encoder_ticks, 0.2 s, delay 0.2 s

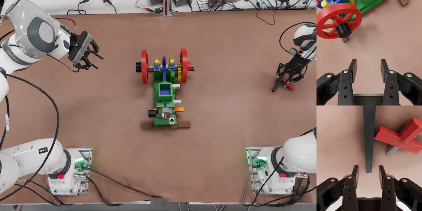R joints -8 27 -12 -119 14 115 8, 428 -645 45, -42 29 -86, -59 -81 1, 36. L joints 16 -21 -28 -139 -41 118 131, 423 320 300, -1 -42 -91, -86 47 -21, 43. Camera -47 30 1042, 33 2 -94, -1 -100 -3
1961,2352,1910,699,2207,3359,2137,36,2234,1806,1733,469,1584,3388,3536,43

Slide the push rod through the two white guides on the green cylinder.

1959,2368,1915,692,2212,3380,2134,36,2234,1806,1733,469,1584,3388,3536,43
